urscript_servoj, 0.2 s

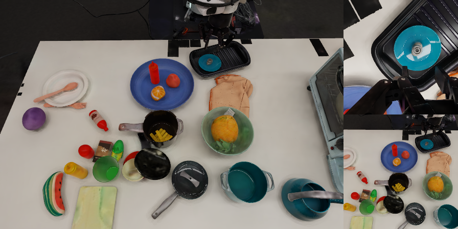R joints -7 -8 6 -156 -1 150 25, 401 -11 104, 1 -2 -100, 43 90 -1, 42. Camera 976 -170 661, -45 0 -89, 0 100 0
servoj([-0.1240, -0.1408, 0.1026, -2.7309, -0.0162, 2.6198, 0.4348])
rq_move(133)

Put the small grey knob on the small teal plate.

servoj([-0.1128, -0.1719, 0.1024, -2.7443, 0.0221, 2.5920, 0.4043])
